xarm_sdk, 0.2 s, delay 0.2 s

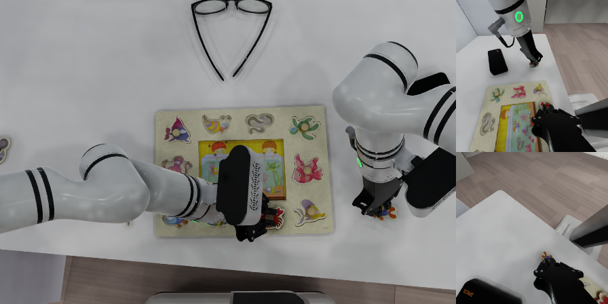R 250 -210 48, -29 -23 -93, -63 78 0, 12. L 232 -32 33, -6 -58 -81, -100 8 1, 12. Camera 151 2 852, 23 4 -97, 1 -100 -4
right.set_servo_cartesian([249.8, -209.6, 47.7, 179.8, -22.1, -140.9])
right.set_gripper_position(170)
left.set_servo_cartesian([232.0, -31.9, 32.7, 179.3, -35.7, -94.3])
left.set_gripper_position(165)

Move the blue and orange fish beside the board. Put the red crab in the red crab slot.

right.set_servo_cartesian([249.9, -179.5, 36.9, 180.2, -22.3, -108.3])
right.set_gripper_position(0)
left.set_servo_cartesian([232.2, -32.4, 33.0, 179.4, -35.8, -94.3])
left.set_gripper_position(0)
